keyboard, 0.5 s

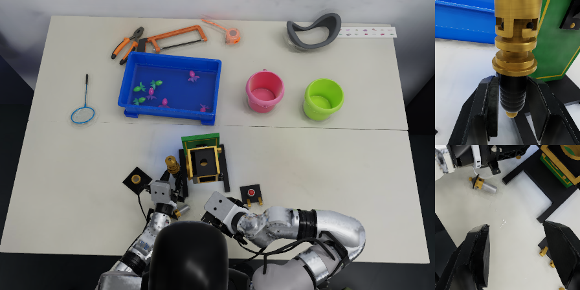R 11 912 165, -47 79 40, 54 -10 83, 52. L -113 1004 289, 19 18 97, 98 -13 -17, 25. Camera 1079, 1 94 35, 100 -1 0

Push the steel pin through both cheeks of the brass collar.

R> d61 f26 w5 k8 q2 l11 L> d64 s16 i10 e8 j2 x25
